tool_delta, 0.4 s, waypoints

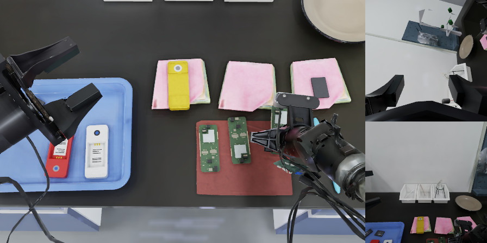R 206 801 282, -2 93 37, -99 -6 9, 41. L -134 432 240, 77 2 64, 12 98 -18, 71. Camera 854, -1 93 38, 100 1 0

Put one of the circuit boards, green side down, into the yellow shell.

R477567402459500543459 L500500500500500500502
